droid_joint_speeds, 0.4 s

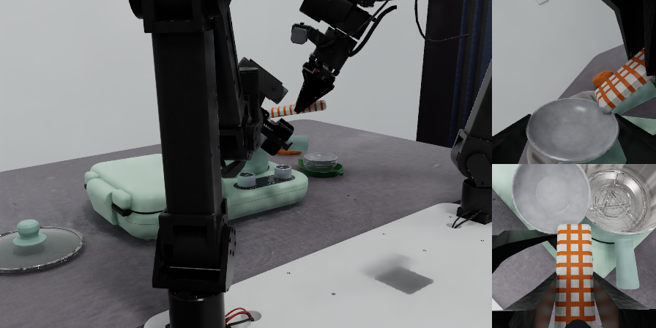R joints 42 75 71 -55 -1 -3, 242 -90 199, 36 34 -87, 70 -72 1, 33. L joints -50 87 27 61 -4 37, 285 -10 192, 69 -72 -2, -60 -56 -58, 78. Camera -440 593 361, 75 -61 -27, -63 -78 0

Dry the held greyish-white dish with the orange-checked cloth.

[0.00, -0.03, 0.12, -0.16, 0.00, 0.00, 0.76, 0.00, 0.00, 0.00, 0.00, 0.01, 0.00, 0.26]
